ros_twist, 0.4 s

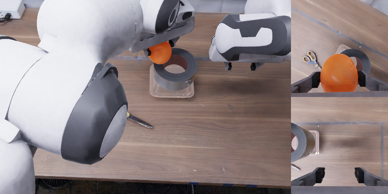R 576 -253 195, 0 0 -100, 1 -100 0, 60. L 630 -16 207, 0 0 -100, 47 -88 0, 68. Camera 7 6 872, 56 2 -83, 3 -100 0

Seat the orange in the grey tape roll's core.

right_twist: {linear: {x: 0.000, y: 0.000, z: 0.000}, angular: {x: 0.00, y: 0.00, z: 0.00}}
right_gripper: {position: 0.060}
left_twist: {linear: {x: 0.012, y: -0.118, z: 0.001}, angular: {x: -0.01, y: -0.01, z: 0.12}}
left_gripper: {position: 0.061}
